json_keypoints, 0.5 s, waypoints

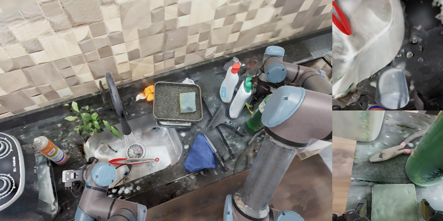R 501 -566 42, -37 13 -92, 0 99 15, 88. L 477 345 46, 39 46 -80, -76 65 0, 76. Camera 116 80 1025, 47 -17 -86, -34 -94 0
{"right": {"points": [545.4, -582.0, 152.1, 500.8, -619.0, 34.1, 500.5, -512.6, 49.8]}, "left": {"points": [430.0, 290.0, 141.3, 440.5, 376.4, 45.8, 513.1, 314.2, 45.4]}}

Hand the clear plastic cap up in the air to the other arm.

{"right": {"points": [545.3, -581.9, 151.3, 500.7, -612.2, 34.3, 500.5, -519.3, 48.0]}, "left": {"points": [430.6, 291.5, 139.4, 447.2, 372.8, 43.9, 508.3, 320.5, 43.8]}}
